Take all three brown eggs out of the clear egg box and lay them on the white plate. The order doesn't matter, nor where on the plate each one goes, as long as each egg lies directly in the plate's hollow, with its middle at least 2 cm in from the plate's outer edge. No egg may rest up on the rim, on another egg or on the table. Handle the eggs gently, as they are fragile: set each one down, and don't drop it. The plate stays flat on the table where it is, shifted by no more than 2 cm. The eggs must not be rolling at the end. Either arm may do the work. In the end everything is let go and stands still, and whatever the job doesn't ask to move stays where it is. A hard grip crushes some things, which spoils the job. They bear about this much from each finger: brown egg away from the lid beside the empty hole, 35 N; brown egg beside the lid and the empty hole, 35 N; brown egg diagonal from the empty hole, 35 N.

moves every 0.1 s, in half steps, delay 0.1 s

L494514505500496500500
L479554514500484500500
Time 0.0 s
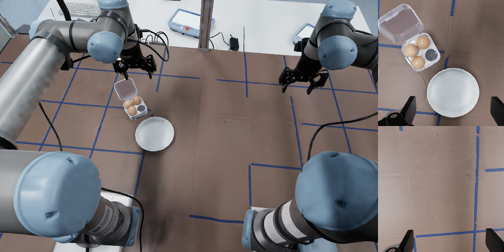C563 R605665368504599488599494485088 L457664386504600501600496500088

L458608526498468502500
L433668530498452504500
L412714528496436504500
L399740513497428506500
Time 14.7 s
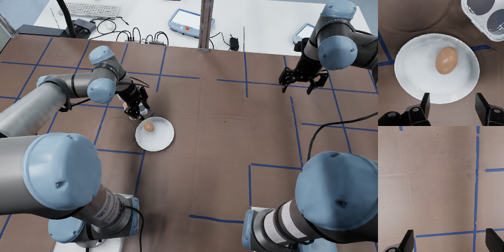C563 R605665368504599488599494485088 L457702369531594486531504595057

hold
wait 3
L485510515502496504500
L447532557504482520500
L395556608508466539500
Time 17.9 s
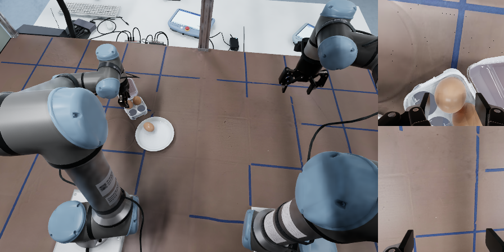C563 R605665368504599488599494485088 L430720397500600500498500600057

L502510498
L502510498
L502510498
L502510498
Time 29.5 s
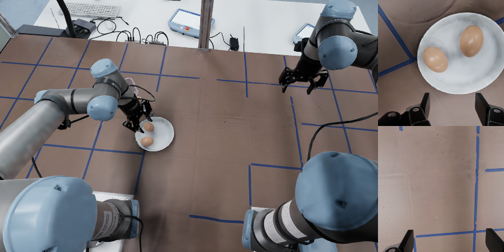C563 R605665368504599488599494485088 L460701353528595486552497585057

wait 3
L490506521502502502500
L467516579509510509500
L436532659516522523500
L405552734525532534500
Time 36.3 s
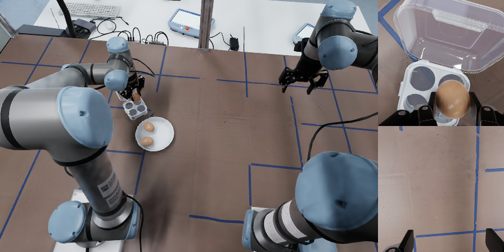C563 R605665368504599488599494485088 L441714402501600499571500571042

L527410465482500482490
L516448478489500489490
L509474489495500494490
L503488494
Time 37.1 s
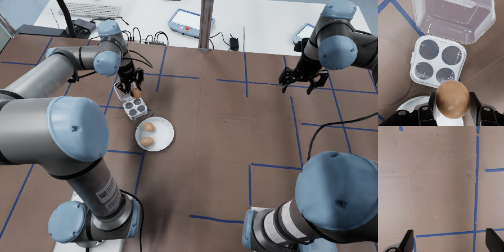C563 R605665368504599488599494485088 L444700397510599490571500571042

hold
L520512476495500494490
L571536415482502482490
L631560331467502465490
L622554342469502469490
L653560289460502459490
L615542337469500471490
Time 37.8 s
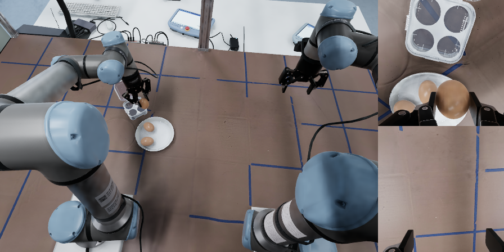C563 R605665368504599488599494485088 L456706383520596481571499570042

L625540314465500467490
L607532335467498471490
L581522374476498478490
L552514415483498486490
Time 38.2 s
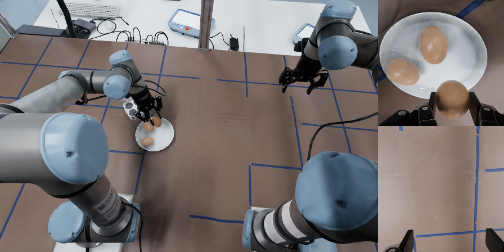C563 R605665368504599488599494485088 L470711362533589468571499571042

L528508451489500493490
L514504475494500497490
L507502487
L503500494
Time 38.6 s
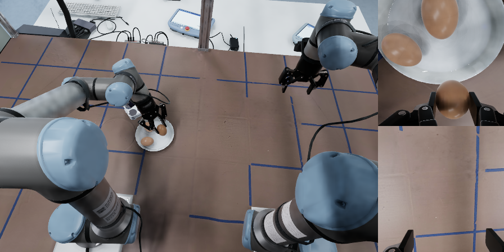C563 R605665368504599488599494485088 L475712354537585463570500571042

L504500496
hold
hold
hold
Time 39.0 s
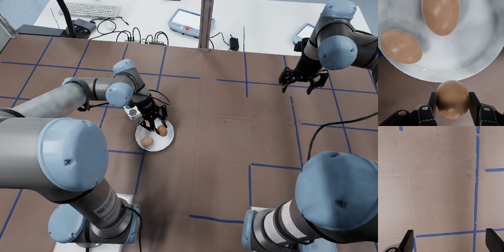C563 R605665368504599488599494485088 L475712354537585463571500571042

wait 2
L498510502
L498518502
L498526502
L498530500
L498530500
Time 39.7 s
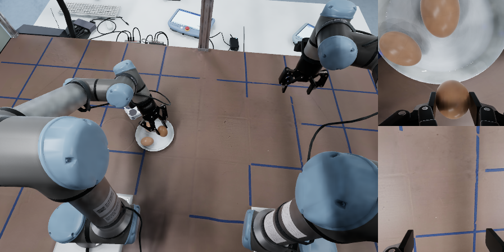C563 R605665368504599488599494485088 L475714354537585463571500571042

L500528500
L500526500
L500524500
L500522500
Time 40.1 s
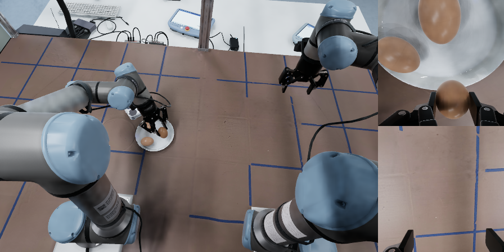C563 R605665368504599488599494485088 L475717354537585463571500571042

L500520500
L500518500
L500518498
L500516498
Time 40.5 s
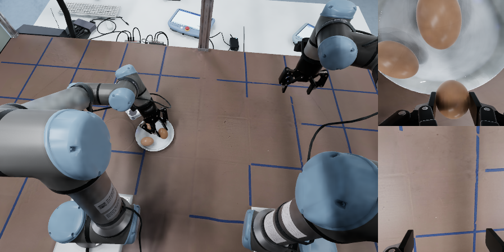C563 R605665368504599488599494485088 L475719354537585463571500571042

L500514498
L500512500
L500512500
L500510500
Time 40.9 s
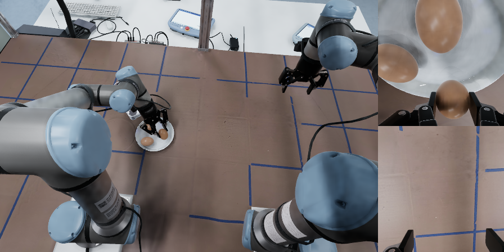C563 R605665368504599488599494485088 L475721354537585463571500571042

L500510500
L500510498
L500510498
L500510498
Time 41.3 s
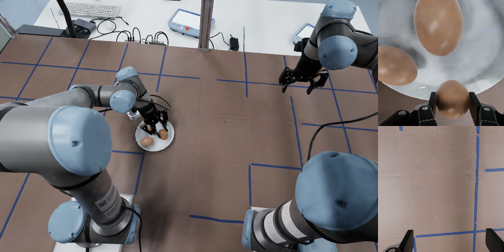C563 R605665368504599488599494485088 L475722354537585463571500571042

L500510500
L500510500
L500510500
L500508500
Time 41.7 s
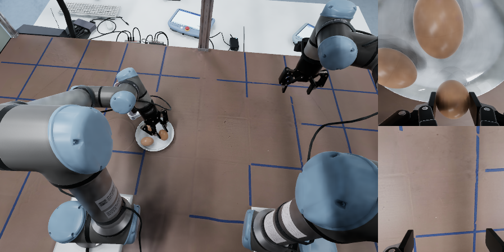C563 R605665368504599488599494485088 L475723354537585463571500571042

L500506500
L500504500
hold
hold
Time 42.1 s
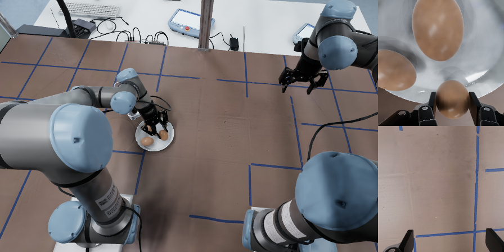C563 R605665368504599488599494485088 L475724354537585463571500571042

L500502498500500500515
L500502498500500500515
L500500500500500500515
L500500500500500500515
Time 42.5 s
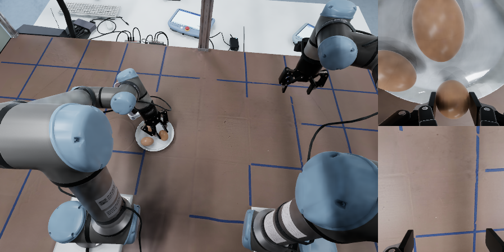C563 R605665368504599488599494485088 L475724354537585463571500571043

L500500500500500500512
hold
hold
hold
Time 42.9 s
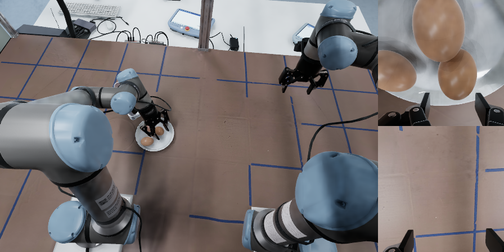C563 R605665368504599488599494485088 L475724354537585463571500571057

hold
hold
hold
hold
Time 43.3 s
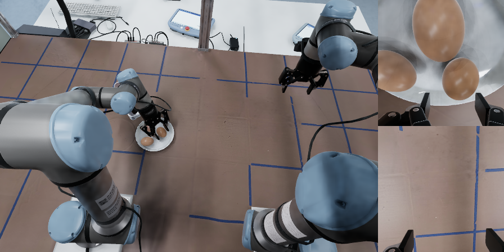C563 R605665368504599488599494485088 L475724354537585463571500571057

L498452502513500511500
L498402502524500522500
L475364514535500533516
L454340526542500540516
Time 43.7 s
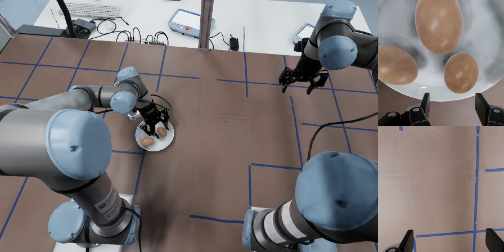C563 R605665368504599488599494485088 L475720354534588466571500571057

L433328538544500544531
L443366531535500535531
L437364536535500535520
L454404526526500524515
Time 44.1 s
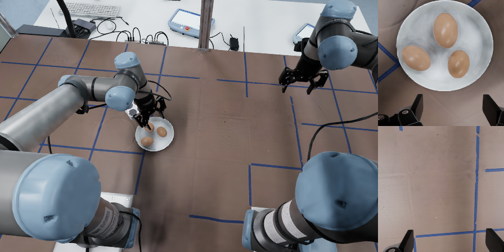C563 R605665368504599488599494485088 L469701357518597481571500571078

L468432519518500516505
L481458512511498509500
L490478505507498505500
L494488503
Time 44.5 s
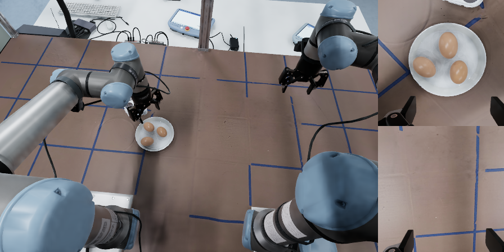C563 R605665368504599488599494485088 L464692360510599490571500571088

L498492502
L498496502
hold
hold
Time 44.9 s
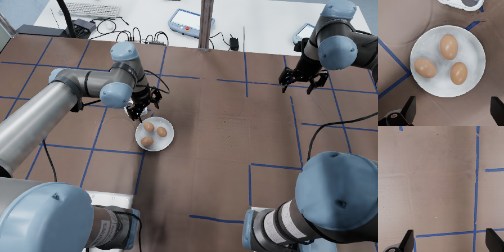C563 R605665368504599488599494485088 L464691360509599491570500571088

hold
hold
hold
hold
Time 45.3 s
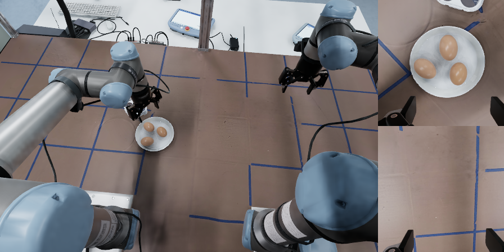C563 R605665368504599488599494485088 L464691360509599491570500571088

hold
hold
hold
hold
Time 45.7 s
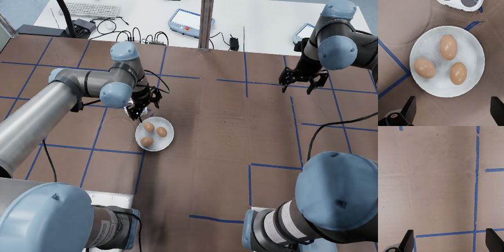C563 R605665368504599488599494485088 L464691360509599491570500571088

hold
hold
hold
hold
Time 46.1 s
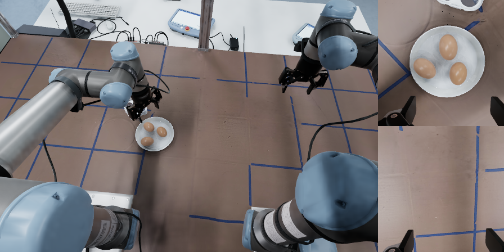C563 R605665368504599488599494485088 L464691360509599491570500571088

done
